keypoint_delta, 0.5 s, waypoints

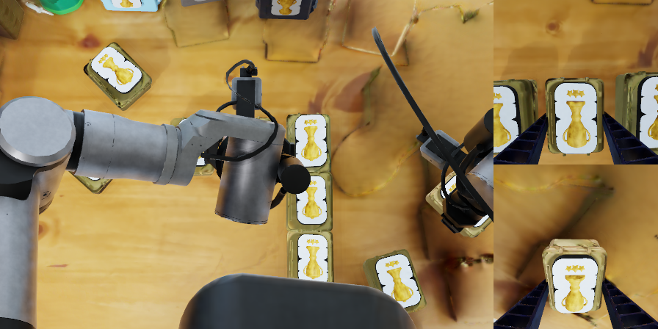R 341 1096 149, 0 100 0, 71 0 70, 67. L 4 1096 237, 0 94 34, 100 0 0, 68. Camera 1130, 0 98 19, 100 0 0

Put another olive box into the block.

R456449497506499517494499486 L483457496506499503490503489
